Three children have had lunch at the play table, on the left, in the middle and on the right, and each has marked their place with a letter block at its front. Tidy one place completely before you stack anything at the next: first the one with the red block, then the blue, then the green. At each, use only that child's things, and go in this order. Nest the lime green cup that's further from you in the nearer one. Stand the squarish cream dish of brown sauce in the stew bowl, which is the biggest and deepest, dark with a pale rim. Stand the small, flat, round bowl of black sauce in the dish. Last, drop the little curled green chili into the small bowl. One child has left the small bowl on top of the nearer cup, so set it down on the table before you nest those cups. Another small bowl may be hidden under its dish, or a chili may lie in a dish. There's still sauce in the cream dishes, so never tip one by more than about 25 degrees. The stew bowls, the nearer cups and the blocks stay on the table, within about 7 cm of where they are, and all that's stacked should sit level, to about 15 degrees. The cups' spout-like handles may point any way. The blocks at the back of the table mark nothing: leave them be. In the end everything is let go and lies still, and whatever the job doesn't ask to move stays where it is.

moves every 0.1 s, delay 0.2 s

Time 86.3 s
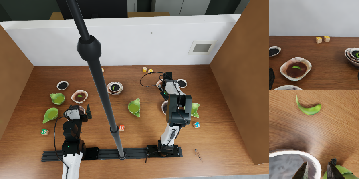C556 R572722385535591522580459543018 L420697352493508599600494507101

R476495538506494490500
R476495538506494490500
R476494537506494490500
R486493526505496492500
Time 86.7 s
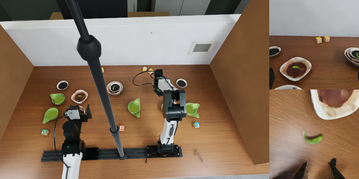C556 R563723396539588528572452550018 L420697352493508599600494507101

R491500521505496493500
R495505518505496493500
R494511515503495493500
R494513509500495493500
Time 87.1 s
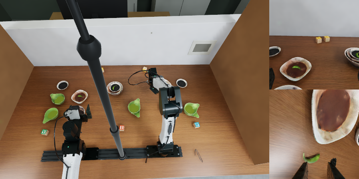C556 R557724404542584535567446551018 L420697352493508599600494507101

R496513505499496493500
R497512503499497494500
R501510502499499495500
R503509501499500496500
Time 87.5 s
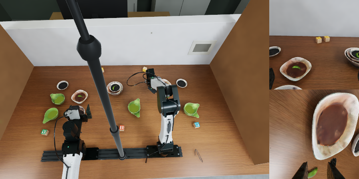C556 R555727408543581539562442553018 L420697352493508599600494507101

R505509502499500496500
R506510502499500497500
R507510501499501497500
R506508500499501497500
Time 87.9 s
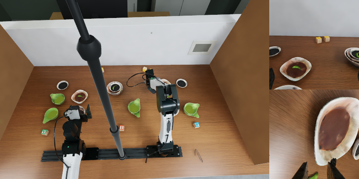C556 R555730409543581540560441554018 L420697352493508599600494507101

R506505499499501497500
R506504499499501497500
R506504498499501497500
R506503498499501497500
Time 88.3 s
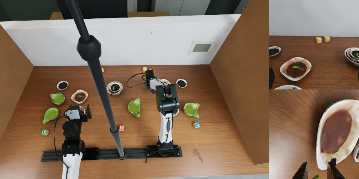C556 R555731410543581540560441554018 L420697352493508599600494507101

R506503498499502498500
R505503499
R504502500
R502500500
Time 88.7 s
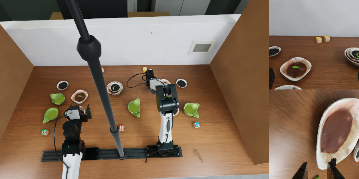C556 R555731410544580540559440554018 L420697352493508599600494507101

hold
hold
hold
hold
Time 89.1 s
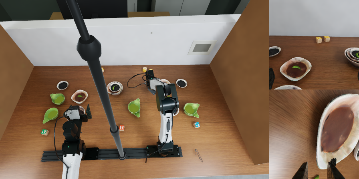C556 R556732409546580539559440554018 L420697352493508599600494507101

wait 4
R500498501
R500498501
R500499501
R499499501
R499499501
hold
R500498501
R500499501
R502504504
R505510506
R507514508
R507515508
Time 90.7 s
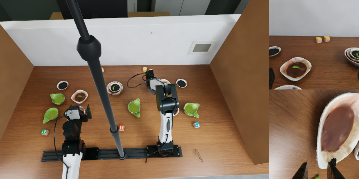C556 R556732409546580539560440553018 L420697352493508599600494507101

R505513507
R501507507
R501506507
R501506508
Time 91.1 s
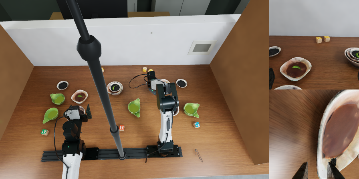C556 R559736410547580538560440553018 L420697352493508599600494507101

R502508508
R502510507
R501509507
R499506506
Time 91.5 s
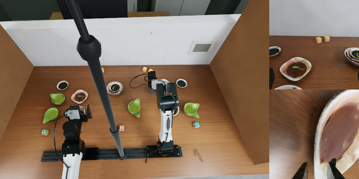C556 R561738412547580538560439552018 L420697352493508599600494507101

R498504505
R497502504
R497503504
R497503504
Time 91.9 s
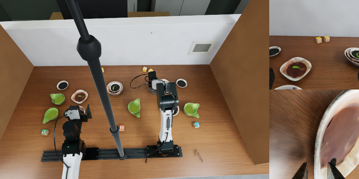C556 R561739412547580538560440553018 L420697352493508599600494507101

R497503504
R498503503
R499502501
hold
hold
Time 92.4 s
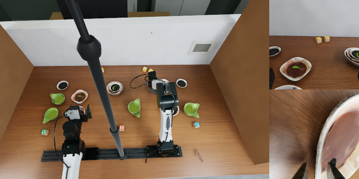C556 R561739413546580539559440554018 L420697352493508599600494507101

hold
hold
R500500500500500499482
R500500500500500499482
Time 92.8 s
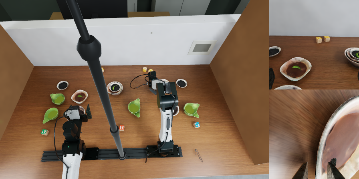C556 R561740413545580539559440554018 L420697352493508599600494507101

R500501499500500500493
R499504496498499500494
R498504496498499501494
R498485498501499501494
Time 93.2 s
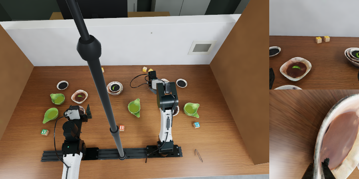C556 R561738414546579540559439552007 L420697352493508599600494507101

R499465501503499501494
R499449489503504501494
R498435481505509501494
R498443474507514501495
R499451473511516500500
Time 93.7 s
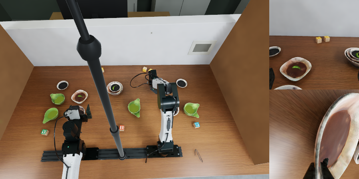C556 R561733410546581535560442555005 L420697352493508599600494507101

R500460469511517499500
R503471460508517498496
R506477458508517497496
R506479458508517496496
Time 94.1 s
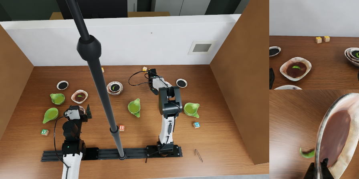C556 R560724399548582530568443547005 L420697352493508599600494507101

R506479458509517496496
R506480459509517496496
R506480458509517496496
R507481460509517496496
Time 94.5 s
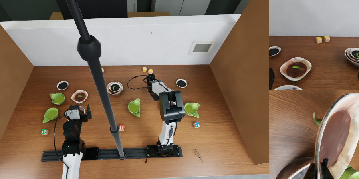C556 R560723384552582522573443538005 L420697352493508599600494507101

R506482464509515496496
R506484470509514496496
R506485475509512495496
R506486482508509495496
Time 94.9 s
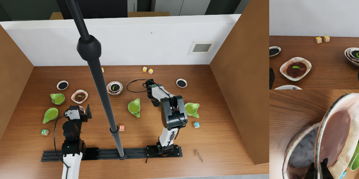C556 R560722370555582514578443527005 L420697352493508599600494507101

R506490488507507495496
R506493492506505495496
R505496493504503495496
R505494495504502494496
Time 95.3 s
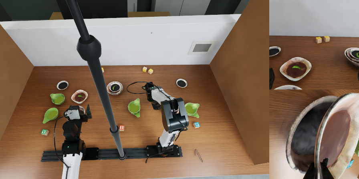C556 R560722364557582511579442519005 L420697352493508599600494507101

R505495498504501494496
R505497499504501494496
R505499499503500494496
R505501500502500494496
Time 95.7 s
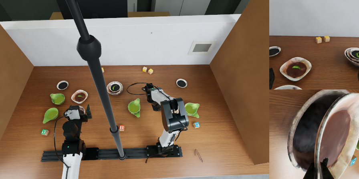C556 R560723362557582510580442518005 L420697352493508599600494507101

R505500500502500494496
R505498500502500494496
R505495500502500494496
R505494500503500494496
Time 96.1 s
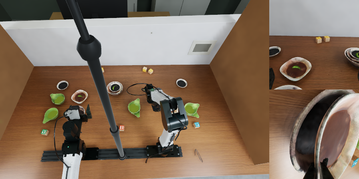C556 R560725362557581509579442518005 L420697352493508599600494507101

R505494500503500494496
R505494500503500494496
R504494501503500495496
R503495501503500497496
R502496501
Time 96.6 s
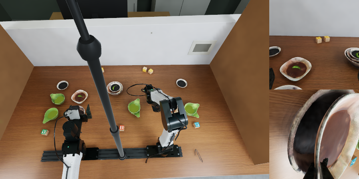C556 R560725362560580509578440518005 L420697352493508599600494507101

R501497500
R500497501
R499497501
R499497501
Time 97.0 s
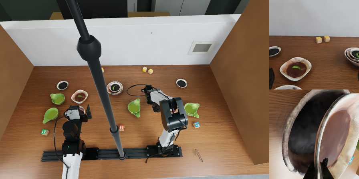C556 R561724362562578510576437518005 L420697352493508599600494507101

R499498501
hold
hold
hold
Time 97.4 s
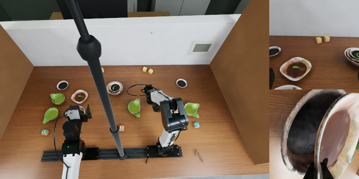C556 R561724362562578511576437517005 L420697352493508599600494507101

R499504500500500499496
R499507500501500498496
R500510500501500497496
R502512498500501495496
R503513498500501495496
